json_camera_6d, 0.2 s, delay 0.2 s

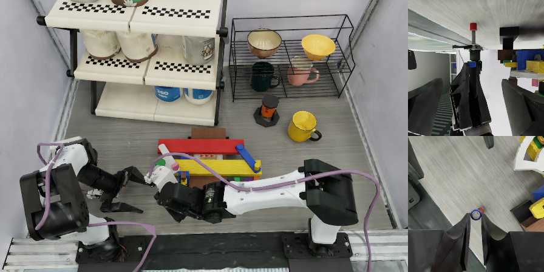R -100 205 888, -59 3 81, 59 -67 45, 13. L -186 182 897, 69 51 51, 24 -83 51, 80. Camera 953, -1 -53 -85
{"right": {"position": [-0.100, 0.205, 0.888], "rotation": [-0.556, -0.739, -0.379, 0.585, -0.673, 0.453], "gripper": 0.013}, "left": {"position": [-0.186, 0.182, 0.897], "rotation": [-0.682, 0.229, 0.695, 0.237, -0.829, 0.506], "gripper": 0.080}}

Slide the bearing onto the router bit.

{"right": {"position": [-0.096, 0.210, 0.900], "rotation": [-0.572, -0.732, -0.370, 0.593, -0.681, 0.430], "gripper": 0.000}, "left": {"position": [-0.186, 0.182, 0.897], "rotation": [-0.682, 0.227, 0.695, 0.239, -0.829, 0.505], "gripper": 0.080}}
